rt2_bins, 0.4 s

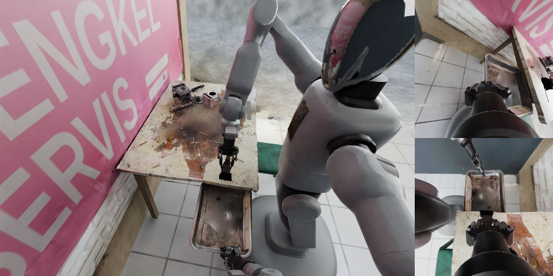R 321 -18 80, 0 23 -97, 100 3 0, 40. L 297 283 -68, 51 -48 -71, 3 -82 57, 12. Camera 304 545 803, 13 -71 -69, -98 -19 0

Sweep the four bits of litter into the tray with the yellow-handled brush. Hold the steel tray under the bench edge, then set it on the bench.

0 125 85 128 128 128 128 255 128 128 128 128 128 128 255
